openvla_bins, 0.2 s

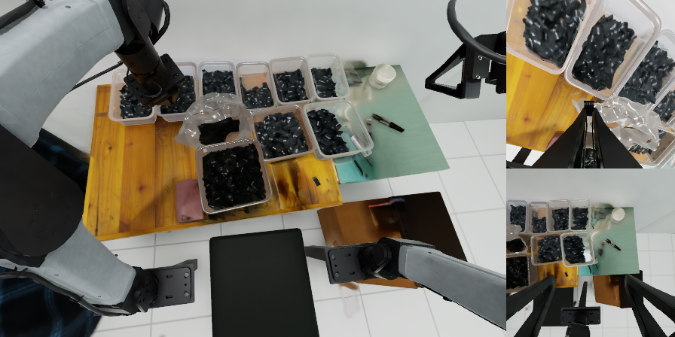R 318 -135 305, -9 -18 98, 99 -10 7, 98. L -204 -168 493, -9 14 99, 79 -59 16, 11. Camera 548, 6 -33 -94

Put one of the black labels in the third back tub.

128 128 128 128 128 128 255 157 105 141 135 133 176 0
